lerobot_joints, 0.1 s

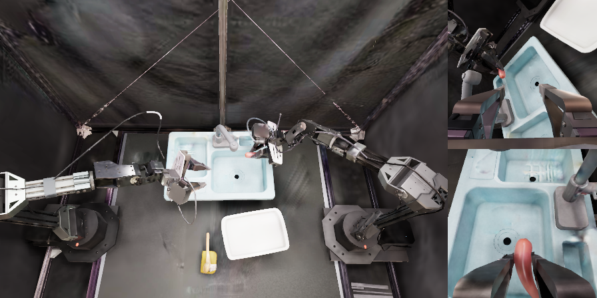R joints -47 -1 23 -139 -49 108, 242 -108 176, -4 64 -76, 100 6 0, 18. L joints 19 -16 36 -18 13 74, 133 50 243, 19 -81 -55, -66 31 -69, 47. Camera -174 3 1055, 44 -1 -90, 1 -100 1
{"right_j1.pos": -47.4, "right_j2.pos": -0.6, "right_j3.pos": 22.6, "right_j4.pos": -138.8, "right_j5.pos": -49.0, "right_j6.pos": 107.7, "right_grip.pos": 26, "left_j1.pos": 19.2, "left_j2.pos": -16.4, "left_j3.pos": 36.2, "left_j4.pos": -17.8, "left_j5.pos": 12.8, "left_j6.pos": 74.2, "left_grip.pos": 68}

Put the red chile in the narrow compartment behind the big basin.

{"right_j1.pos": -50.1, "right_j2.pos": 2.7, "right_j3.pos": 19.0, "right_j4.pos": -139.7, "right_j5.pos": -47.6, "right_j6.pos": 110.3, "right_grip.pos": 17, "left_j1.pos": 15.8, "left_j2.pos": -16.5, "left_j3.pos": 41.0, "left_j4.pos": -12.7, "left_j5.pos": 5.3, "left_j6.pos": 72.6, "left_grip.pos": 67}
